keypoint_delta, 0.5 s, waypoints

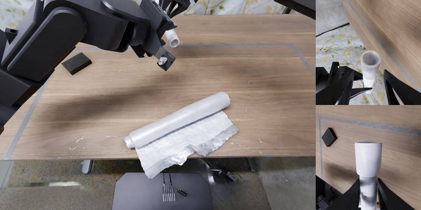R 16 223 437, -46 89 6, 87 43 23, 26. L 23 219 343, 65 47 60, -52 85 -11, 49. Base. Camera 412, 0 86 51, 100 0 0

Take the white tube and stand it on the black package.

R500500500509505502491495498 L512510511497505499502497501 B500500500
